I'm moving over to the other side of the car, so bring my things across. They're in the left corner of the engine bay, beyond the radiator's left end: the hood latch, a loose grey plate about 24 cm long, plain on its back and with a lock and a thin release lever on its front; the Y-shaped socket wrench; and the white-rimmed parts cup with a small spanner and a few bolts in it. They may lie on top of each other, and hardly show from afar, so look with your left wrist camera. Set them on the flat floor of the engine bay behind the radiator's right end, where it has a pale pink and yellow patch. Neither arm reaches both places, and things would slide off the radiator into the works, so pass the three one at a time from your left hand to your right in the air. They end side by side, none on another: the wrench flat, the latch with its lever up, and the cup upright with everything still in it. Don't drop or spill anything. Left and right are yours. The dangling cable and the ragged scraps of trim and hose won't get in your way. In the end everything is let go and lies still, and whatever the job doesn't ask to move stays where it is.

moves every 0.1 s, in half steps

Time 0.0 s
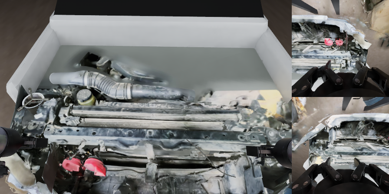C549 R591652318503588548400502502087 L406653324499588547400499501087

L487510526498494500460
L474520550498488498460
L453534590496478497460
L443540610494472497474
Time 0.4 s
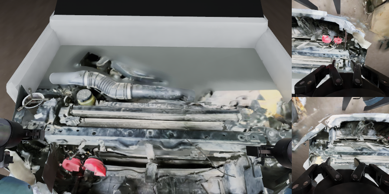C549 R591652318503588548400502502087 L401658334496589545400500492051

L433546627492468497489
L433548627494468497500
L431548627493470495500
L433548627493470495500
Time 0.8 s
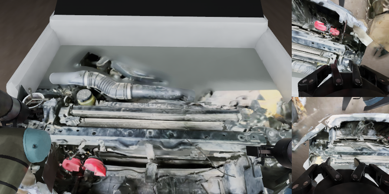C549 R591652318503588548400502502087 L390665354490591540403501474045

L433546627493468495500
L433548627494468497500
L431548627494468497500
L431548627494468497500
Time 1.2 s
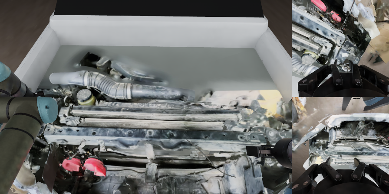C549 R591652318503588548400502502087 L377675380485593532411502454045

L431548627494468497500
L433550627492468497500
L433550625491468495500
L433550625493468495500
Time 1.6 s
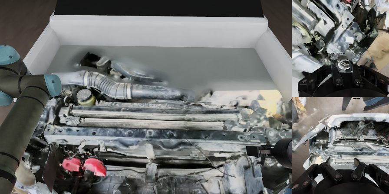C549 R591652318503588548400502502087 L366683400482595525421501439045

L432548623494470497500
L436548621494470497500
L449538595494476497500
L460530569496482497500
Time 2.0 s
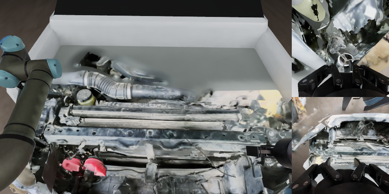C549 R591652318503588548400502502087 L354692423481597518434500425045

L480514533498492500500
L492506515
hold
hold
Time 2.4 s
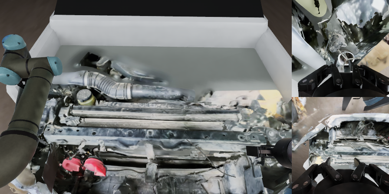C549 R591652318503588548400502502087 L352693426480597516436500423045

hold
hold
L494502499500510502484
L487506495500522502484
L479514492500534504485
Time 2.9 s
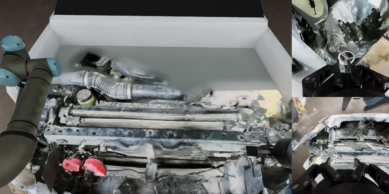C549 R591652318503588548400502502087 L351694426480596518430499428029

L477516491503540506500
L477518491503544508500
L477518491503544506500
L477518493501544506500
